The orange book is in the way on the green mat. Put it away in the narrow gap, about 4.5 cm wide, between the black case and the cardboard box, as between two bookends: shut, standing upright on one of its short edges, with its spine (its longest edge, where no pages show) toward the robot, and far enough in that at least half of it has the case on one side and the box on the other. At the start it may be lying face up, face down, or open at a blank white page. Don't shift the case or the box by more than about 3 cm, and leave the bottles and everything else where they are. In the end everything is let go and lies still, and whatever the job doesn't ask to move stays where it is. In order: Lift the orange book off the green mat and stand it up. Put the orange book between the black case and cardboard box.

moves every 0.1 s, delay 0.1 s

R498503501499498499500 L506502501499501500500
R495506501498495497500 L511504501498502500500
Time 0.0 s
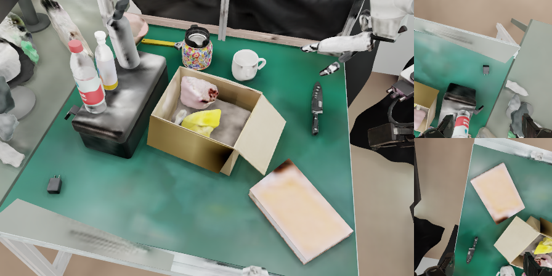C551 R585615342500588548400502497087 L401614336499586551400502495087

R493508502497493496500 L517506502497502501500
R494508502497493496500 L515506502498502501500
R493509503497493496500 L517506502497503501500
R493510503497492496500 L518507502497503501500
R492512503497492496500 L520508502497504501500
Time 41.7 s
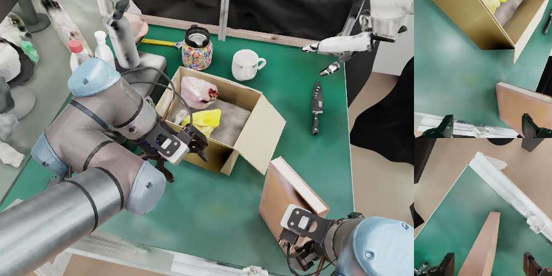C551 R560666320505590543416527453087 L495663356553585497582449524087

R502493502500501504500 L478492492
R502493502499501505500 L478492492
R502493503499501505500 L477492492
R503493503499501505500 L477492492
R503493503499501505500 L477492492
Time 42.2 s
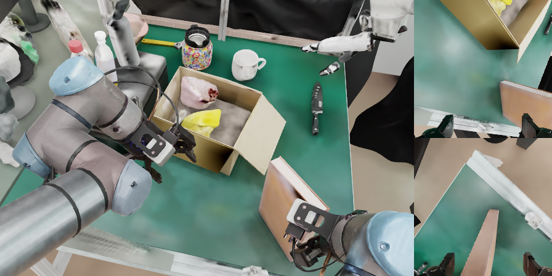C551 R560664320501591542414522454087 L489661354553585497582449524087

R502494502499501504500 L480492493
R502494502499501504500 L480492493
R502494502499501504500 L479492493
R502494503499501504500 L478492492
R503494503499501505500 L477492492
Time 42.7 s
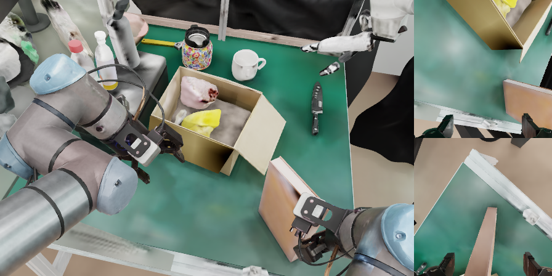C551 R561662321498591541413518455087 L482658353553585497582449524087

R503494503499501505500 L477492492
R503493503499501505500 L477492492
R502493503499501505500 L477492491
R502494502500500504500 L480493492
R502494502500500504500 L480493492
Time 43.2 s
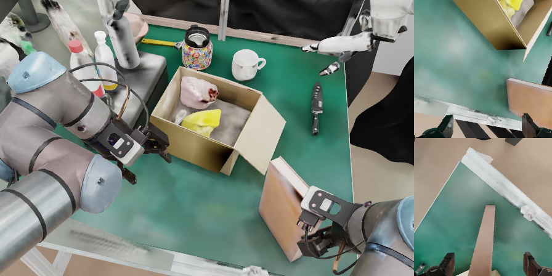C551 R562660322493591540411513456087 L476656351553585497582449524087

R502494502500500504500 L480492492
R502494502499501504500 L479492492
R502494503499501504500 L479492492
R502494502499501504500 L480493493
R502495502499501504500 L482493493
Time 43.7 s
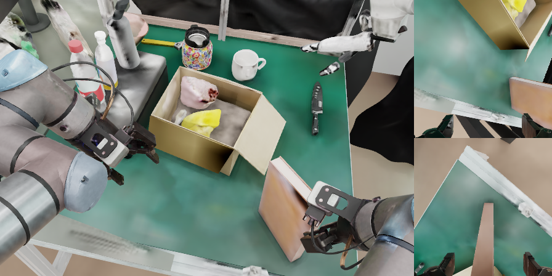C551 R562658322490591540411509456087 L470654349553585497582449524087

R502495502499501504500 L483494494
R502496502499501503500 L485495494
R502496502 L486495495
R501496502500500502500 L487495495
R501497501 L489496496
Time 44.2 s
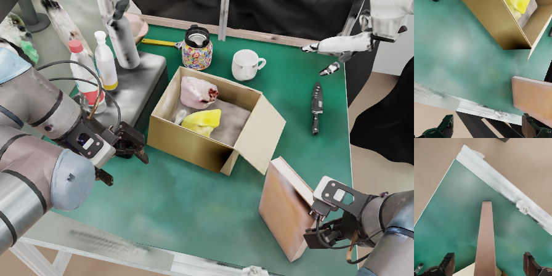C551 R563657323487591539410505457087 L465652347553585497582449524087

R501497501500500502500 L490496496
R501498501 L491496496
R501498501500500502500 L492496497
R501498501 L493496497
R501498501500500502500 L494497497
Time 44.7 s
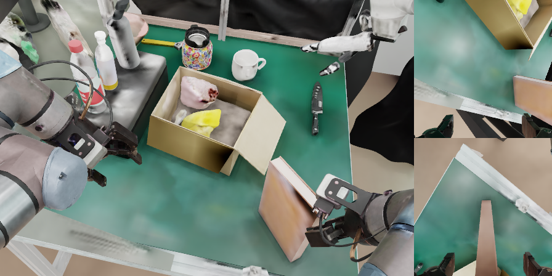C551 R563656323485591539410504457087 L462651346553585497582449524087

R501498501 L494497497
R501498501 L495497497
L495497498
R500499500499500501500 L495497498
R500499500 L495497498
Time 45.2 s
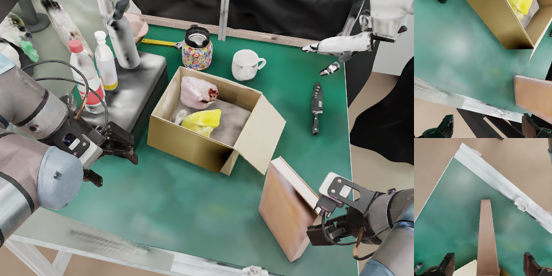C551 R563655324484591539410502457087 L460651346553585497582449524087

R500499500 L496497498
R500499500 L496498498
R500499500 L496498498
R500499500500501501500 L496498498
R501499500 L496498498
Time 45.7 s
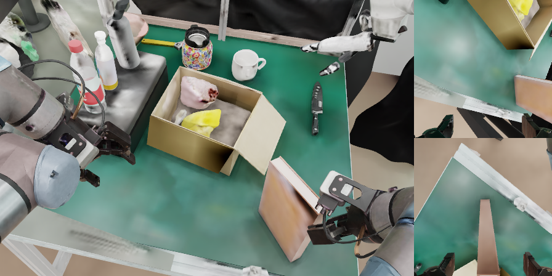C551 R563655324483591538410501457087 L459650345553585497582449524087

R501499501 L496498498
L496497498
L497498498
L498498498
L498498499
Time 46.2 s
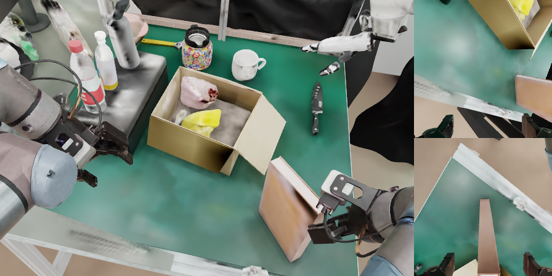C551 R563655324483591538409500458087 L458650345553585497582449524087

L499498499
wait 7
R500500502
R499502510
R497504521499499500500
R493508534
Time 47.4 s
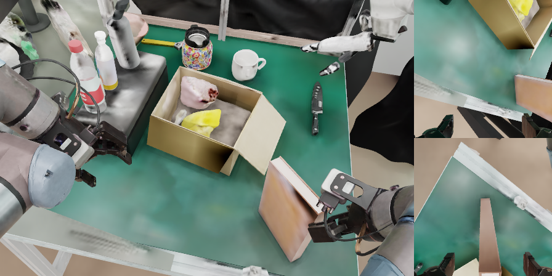C551 R563655325483591539409501458087 L458649345553585497582449524087

R486513546
R478517554
R471520556
R467521551
R470518540501499501500
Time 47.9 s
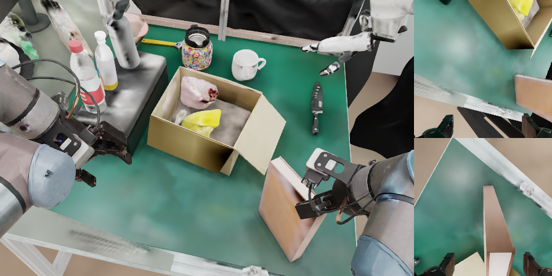C551 R559658338482591538410500457087 L458649345553585497582449524087

R478513526
R486508515
R492505507
R496503503
R498501501
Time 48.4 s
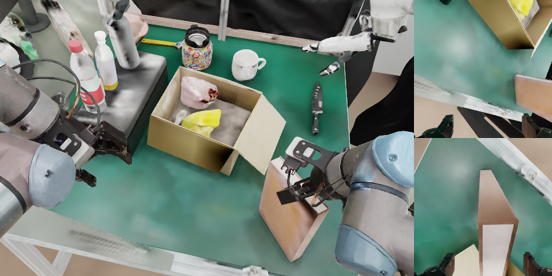C551 R553662346481590538410500457087 L458649345553585497582449524087

hold
hold
R500500500499500499460
R501500500499500499460
R501500500500500499460
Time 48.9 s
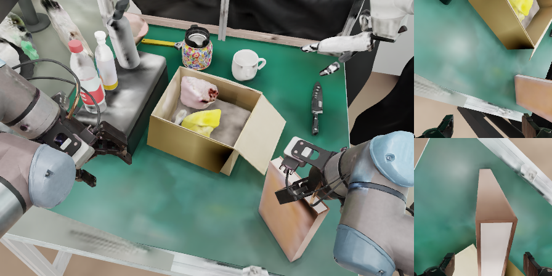C551 R553662347481591538410500456087 L458649345553585497582449524087

hold
R501499500500500500460
R500499500500500500460
R500499500500500500460
R500499500500500500460
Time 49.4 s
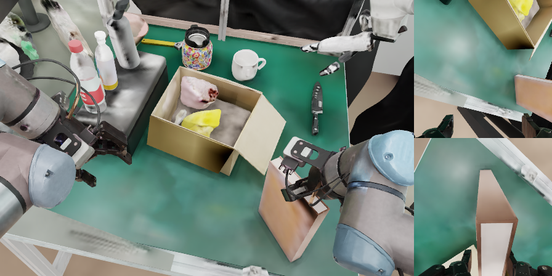C551 R553662347482591538410500456043 L458649345553585497582449524087

R500500500500500500462
R500500500500500500468
R500500500500500500468
R500500500500500500468
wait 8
R500494500
R500489500
R496474503500504500490
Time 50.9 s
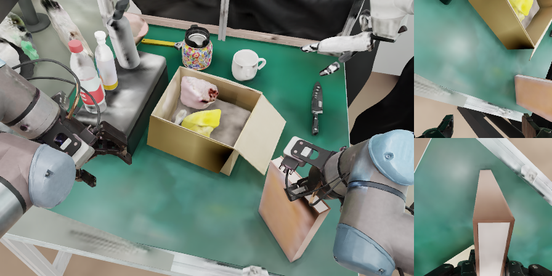C551 R553662347482591538410500456032 L458649345553585497582449524087

R492461507500507500490
R483448514500514500490
R476439520500520500490
R470433525500524500490
R467430528500527500490
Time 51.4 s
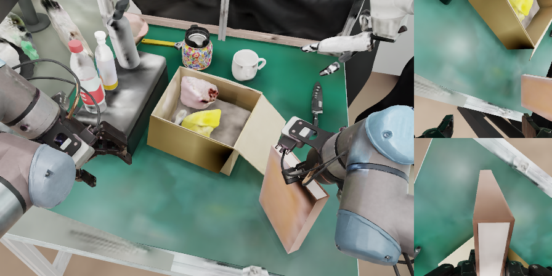C551 R550650349486591539406500466032 L458649345553585497582449524087

R465428529501529500490
R464427530501530501490
R468436526501526501490
R472446522501522501490
R480463515500515500490
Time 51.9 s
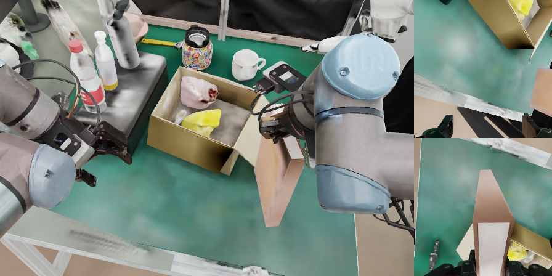C551 R540629358498591542400500494032 L458649345553585497582449524087

R487477510500510500490
R493488505500505500490
R496495503
R498498501
hold
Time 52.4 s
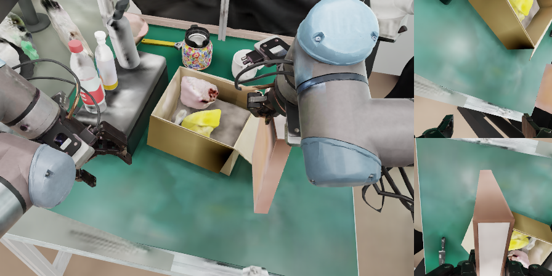C551 R536622361502591542400500505032 L458649345553585497582449524087

hold
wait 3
R499499502
R496495509500501500490
R491488519499502500490
R484481532499503500490
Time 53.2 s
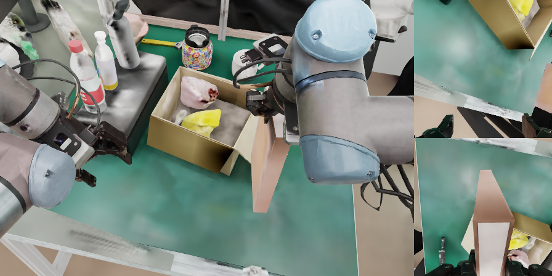C551 R536621362502591542400500505032 L458649345553585497582449524087

R476474545499504500490
R467470558499505500490
R458468569499506500490
R448470578498507500490
R437474584498507500490
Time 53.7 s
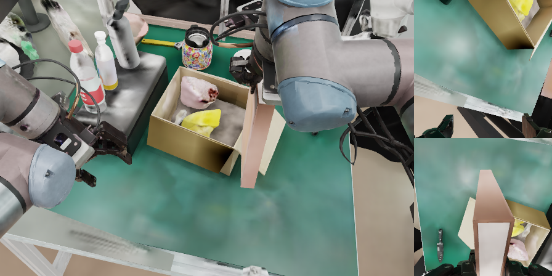C551 R528613376504591541400500509032 L458649345553585497582449524087

R427481587499508500490
R418489587499508500490
R410498584500508500490
R404507578500508500490
R400516570501508500490
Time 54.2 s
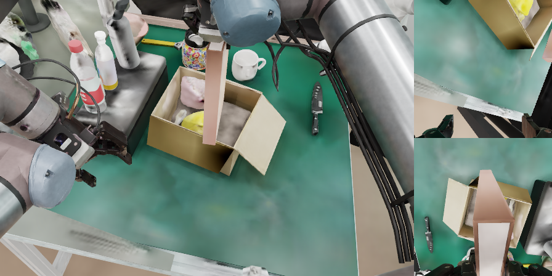C551 R506608402507592539402500517032 L458649345553585497582449524087

R399524561501508500490
R402530551501507499490
R407534541501507499490
R416536531501506499490
R427534522502505500490
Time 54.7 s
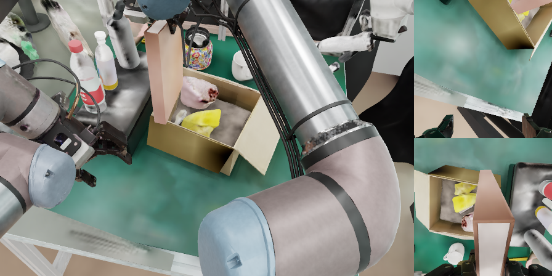C551 R477614420510591539403500525032 L458649345553585497582449524087

R441530515502504500490
R457523509501503500490
R472515505
R484509503
R492505501
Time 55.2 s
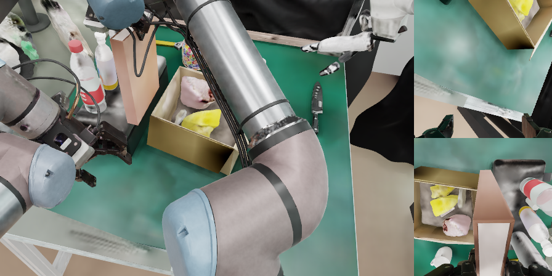C551 R460622425512591540404500529032 L458649345553585497582449524087

R497502501
hold
hold
hold
hold
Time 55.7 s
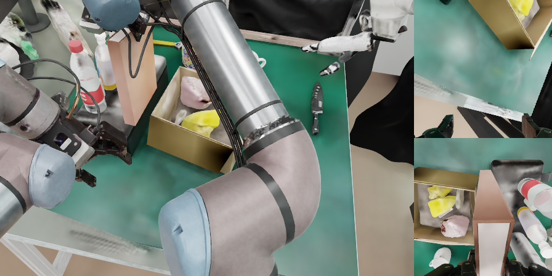C551 R459623425512591540404500529032 L458649345553585497582449524087

R501501500
R501502499
R502502499
R503502499
R503499499
R503499499
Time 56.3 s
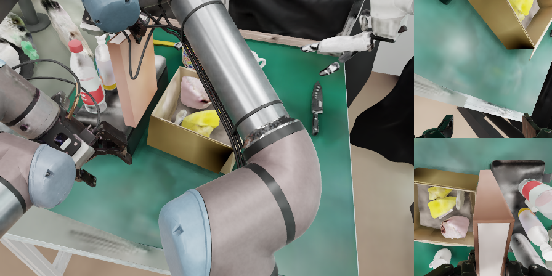C551 R459624425513591540404500529032 L458649345553585497582449524087

R504500499
R504500499
R503500499
R503500500
R503500500
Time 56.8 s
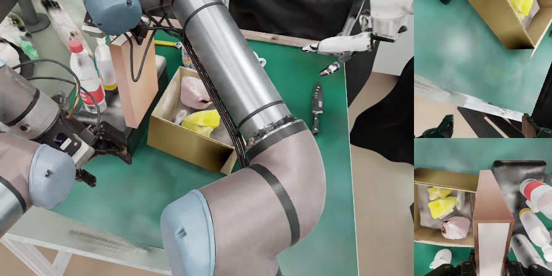C551 R460625425513591540404501529032 L458649345553585497582449524087

R503501500
R503501500
R503501500501501500490
R503501500
R503500499
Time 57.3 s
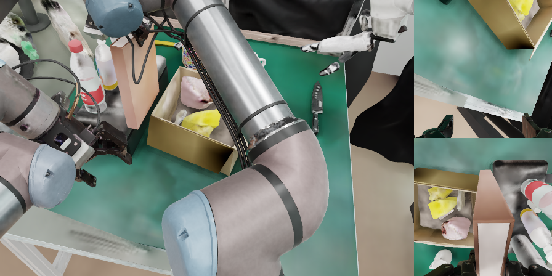C551 R460626425513591540404501529032 L458649345553585497582449524087

R503500500
R502500500
R502500500
R501501500
hold
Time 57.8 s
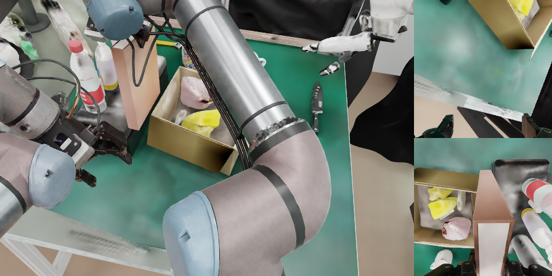C551 R460628425513591540405501530032 L458649345553585497582449524087

R501501500
R501501500
R501501500
R502501500
R502501500
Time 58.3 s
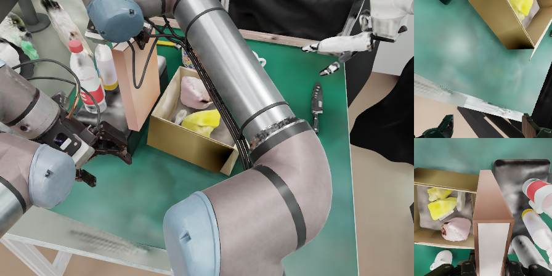C551 R460629425513591540405501530032 L458649345553585497582449524087

R502501500
R502501500
R502501501
R501501501
R501501501
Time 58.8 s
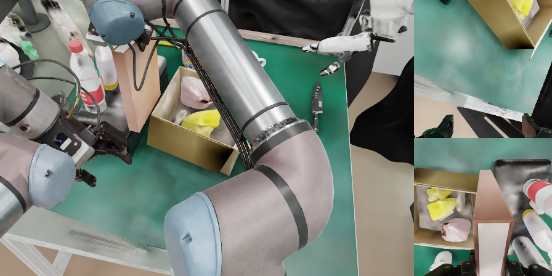C551 R461630425513591540405501530032 L458649345553585497582449524087

hold
R501500500
R501500500
R502501500
R502501500
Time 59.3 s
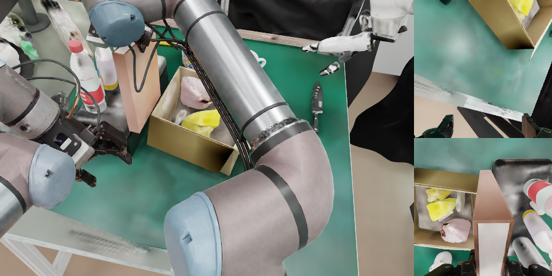C551 R461631425513591540405501530032 L458649345553585497582449524087

R502501500
R502501501
R501501501
R501501501
R501501501
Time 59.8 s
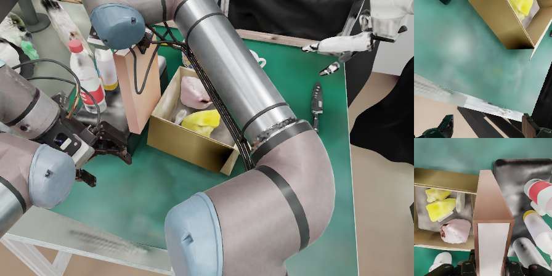C551 R461632425513591540405501530032 L458649345553585497582449524087

R501501501
R502501500
R502501500
R502501500
R501501500
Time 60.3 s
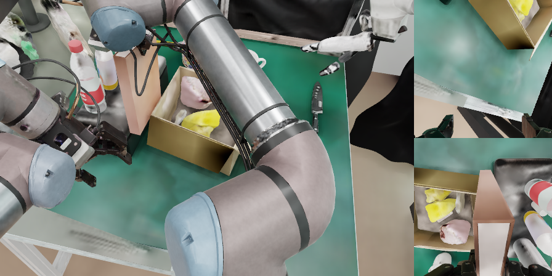C551 R461633425513591540405501530032 L458649345553585497582449524087

R501501501
hold
R501500501
R502501501
R502501501
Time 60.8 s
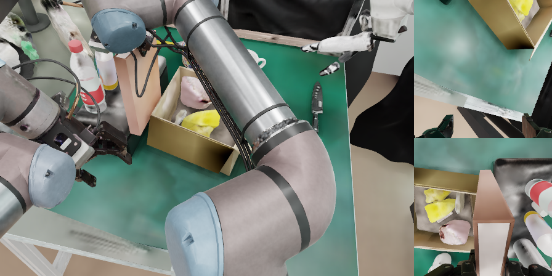C551 R461634425513591540405501530032 L458649345553585497582449524087

R502502501
R502501501
R501501502
R501501502
R501501502
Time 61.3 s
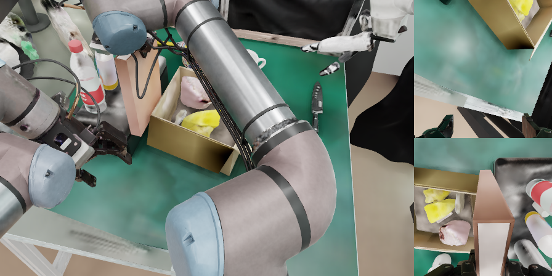C551 R461636426513591540405501530032 L458649345553585497582449524087

R501502502
R502503502
R502503502
R502503502
R501503502
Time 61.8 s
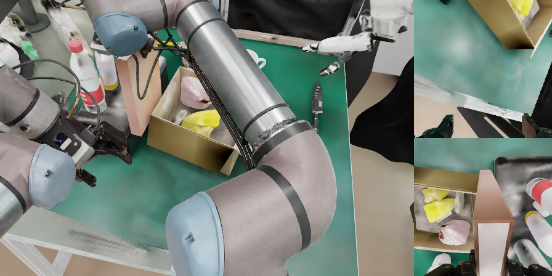C551 R461636426513591540405500530032 L458649345553585497582449524087

R501503502
R501504502
R501504501
R501504501
R501504502
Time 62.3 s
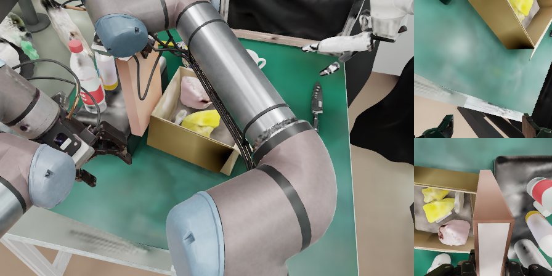C551 R461637427513591540405500530032 L458649345553585497582449524087

R501503502
R501503502
R501504502
R501505502
R501505502
R501505503
